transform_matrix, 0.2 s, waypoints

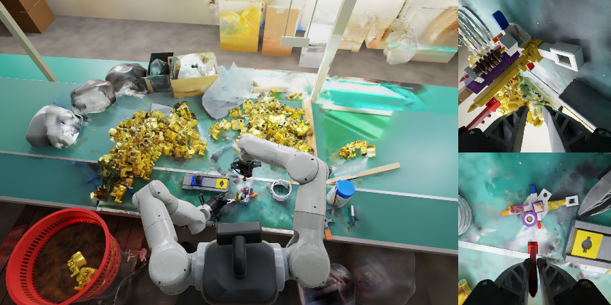R 485 -76 177, 0 0 -100, -4 100 0, 8. L 427 22 68, 68 -64 -36, 27 67 -69, 17. Camera -119 31 1310, 54 -2 -84, -5 -100 -1
right matrix: -0.999 -0.039 -0.003 0.485 -0.039 0.999 -0.002 -0.076 0.003 -0.002 -1.000 0.177; gripper: 0.008
left matrix: -0.678 0.275 0.682 0.427 -0.370 0.675 -0.639 0.022 -0.636 -0.685 -0.356 0.068; gripper: 0.017

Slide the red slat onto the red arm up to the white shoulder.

right matrix: -0.990 -0.144 -0.002 0.500 -0.144 0.990 -0.002 -0.054 0.003 -0.001 -1.000 0.137; gripper: 0.000
left matrix: -0.678 0.274 0.682 0.428 -0.370 0.674 -0.639 0.022 -0.635 -0.686 -0.356 0.069
